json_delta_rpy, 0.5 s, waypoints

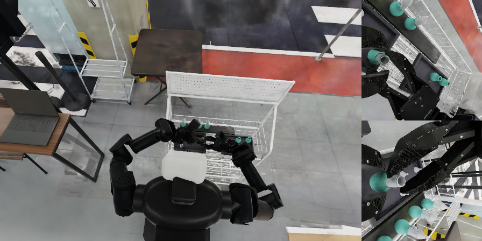R 450 -122 105, 35 73 -59, 90 -43 1, 37. L 448 -120 158, 29 -65 -70, -85 -52 13, 35. Camera -101 12 1335, 50 2 -87, 7 -100 2

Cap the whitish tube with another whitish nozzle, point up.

{"right": {"grip": 0.00}, "left": {"position": {"x": 7.3, "y": 46.4, "z": -5.5}, "rotation": {"roll": 2.3, "pitch": -1.8, "yaw": 11.3}, "grip": 0.26}}
